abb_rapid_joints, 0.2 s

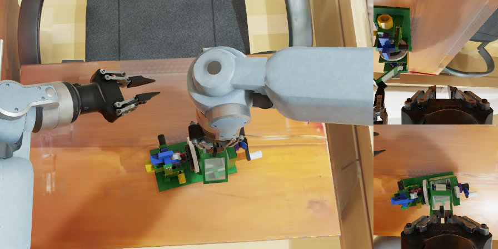R joints 17 58 -75 103 158 -16 72, 354 -66 156, -5 0 -100, 3 -100 0, 8. L joints 53 -78 -28 -96 -157 -16 -74, 471 42 192, 33 -76 -57, 94 33 10, 24. Camera 102 -2 1099, 31 -2 -95, -5 -100 0
T_ROB_R: MoveAbsJ [16.7,58.1,-74.6,103.4,157.9,-16.2,72.1], vmax, fine, tool0;
T_ROB_R: g_MoveTo 7.9;
T_ROB_L: MoveAbsJ [53.0,-77.9,-28.1,-95.9,-157.3,-16.1,-73.5], vmax, fine, tool0;
T_ROB_L: g_MoveTo 23.8;

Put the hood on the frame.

T_ROB_R: MoveAbsJ [16.5,58.4,-74.6,102.5,157.7,-16.7,71.7], vmax, fine, tool0;
T_ROB_R: g_MoveTo 0.0;
T_ROB_L: g_MoveTo 24.1;
